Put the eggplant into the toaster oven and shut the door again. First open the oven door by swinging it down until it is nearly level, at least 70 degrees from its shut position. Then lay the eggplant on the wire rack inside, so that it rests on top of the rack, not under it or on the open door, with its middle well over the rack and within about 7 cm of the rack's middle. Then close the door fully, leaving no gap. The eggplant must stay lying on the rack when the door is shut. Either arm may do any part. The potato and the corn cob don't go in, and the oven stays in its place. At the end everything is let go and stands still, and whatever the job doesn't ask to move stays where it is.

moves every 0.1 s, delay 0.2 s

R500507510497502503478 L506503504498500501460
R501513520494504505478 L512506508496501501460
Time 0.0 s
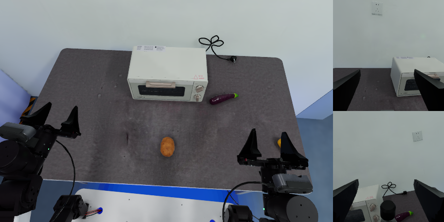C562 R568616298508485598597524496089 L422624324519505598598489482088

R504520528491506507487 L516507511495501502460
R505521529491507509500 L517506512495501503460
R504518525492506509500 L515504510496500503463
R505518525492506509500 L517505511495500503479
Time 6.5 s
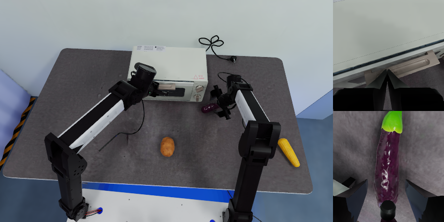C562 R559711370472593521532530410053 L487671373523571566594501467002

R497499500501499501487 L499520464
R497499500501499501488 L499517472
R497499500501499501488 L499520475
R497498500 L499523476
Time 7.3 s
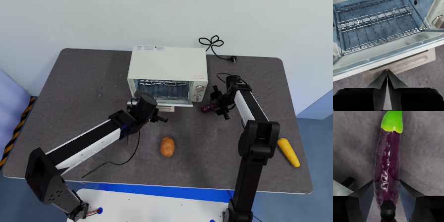C562 R558711370471593522532531410038 L486683351523573564594501465002

R500481489503502501490 L497524491503497499500
R501477481506505501490 L497525494504497498500
R502479485507505501490 L497520496504497499500
R498482486508506501490 L498518499503497499500
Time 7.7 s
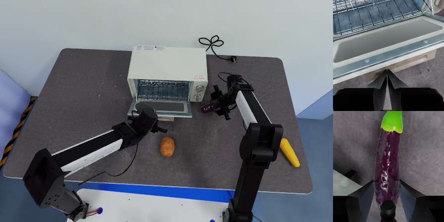C562 R557707368471593522532532411038 L486694344523574563594501465002

R495487481507506500490 L498516500503497499500
R493486480507506500490 L498517500503497499500
R492488488507505500490 L498514501503497499500
R492491493506505500490 L499510502503498499500
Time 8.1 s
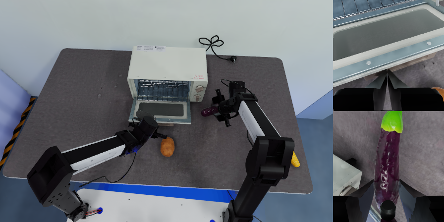C562 R555699358471590532526540412038 L486705342523573564594501466002

R492493495505504500490 L499507502503498499500
R494493496504503500490 L498505502503498499500
R496495498503503500490 L498504502503498499500
R499497500502502500490 L498500500503498499500
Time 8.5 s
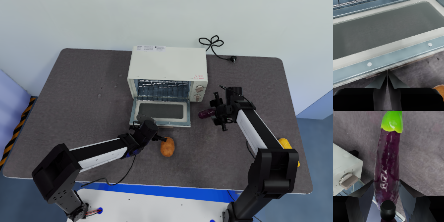C562 R552697354472588538523545414038 L486709341522573565594501466002

R501497501 L497497497503497499500
R502497502 L496496495503497499500
R502498502 L496496493502497499500
R502498501 L497497496
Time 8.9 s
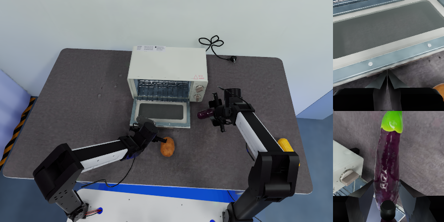C562 R550696353472587540522547414038 L485711340522572566594502467002

R502498502 L498498498
R502499501 L497498500
L497498500
L498498500
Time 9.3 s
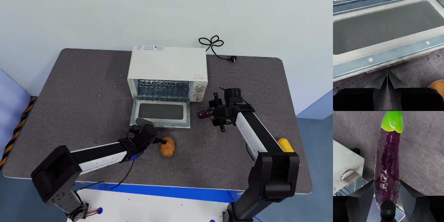C562 R550696353473587541521547414038 L485710339522571567595501468002

L498498500
L498498500
hold
hold
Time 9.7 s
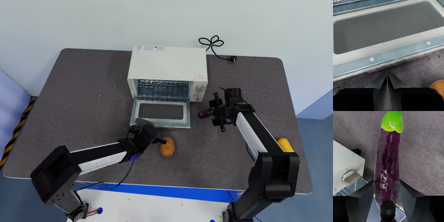C562 R551695354473587541521547414038 L484710339521571567595501469002

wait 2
R488495496503503500490 L490500496505497499500
R477491492506505500490 L480500493510494498500
R465487494508506501490 L474499497513491497500
R463487498509507502490 L475496504514491496500
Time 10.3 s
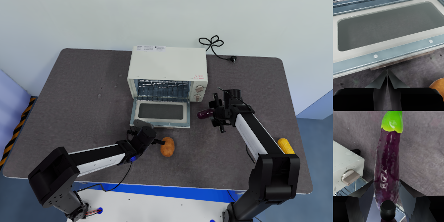C562 R549695352474586543519549415038 L482710338520568570596502471002

R467489500509507501490 L477495506512492496500
R467490504509507501490 L480496508511493497500
R466490507509508501490 L483497509510494497500
R464489509509508502490 L483500509510494498500
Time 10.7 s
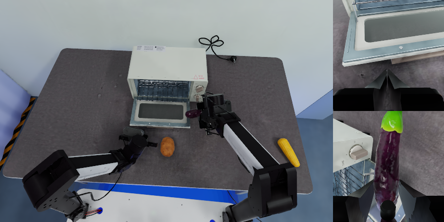C562 R535690351477581554514558419037 L472710338514556581598501482002

R477494506506505501490 L489501506506496499500
R478494509506506501490 L495500503503498500500
R473493513508507501490
R463492515509507501490 L499502500
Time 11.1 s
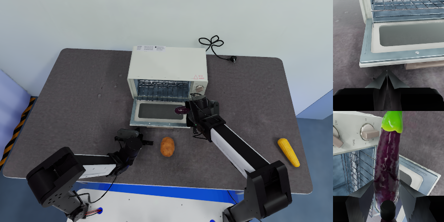C562 R524687353481575563508565425037 L467709341511547587599500488002

R476494510506505501490 L499502500
R479495513506505501490 L499503500
R475495517507506500490 L499502500
R465495519509506500490
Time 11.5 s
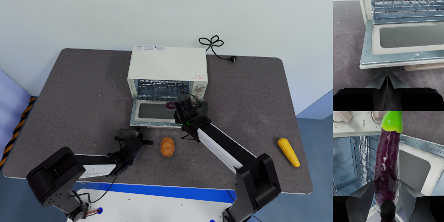C562 R514685358485569571502572430037 L467709341510547588599500488002

R477497512506504500490
R481499515506505501490
R478499522507507501490
R470500523509507501490
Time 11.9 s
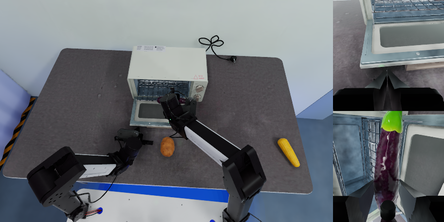C562 R504684364490562577498578437037 L467709341510547588599500488002

R471503525509506500490
R475505528509507500490
R484505520506505500490
R490507517504504500490
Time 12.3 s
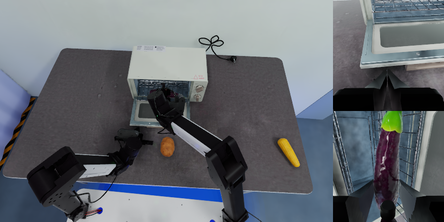C562 R495683372495555584493583445037 L467709341510547588599500488002

R489508519505503500490
R491511518503502500490
R494512512
R497507506500500499516
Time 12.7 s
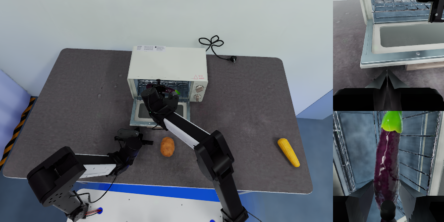C562 R491685380500548588489587453037 L467709341510547588599500488002

R499505503500500498516
R499505501499500498512
R499505501
R499506500
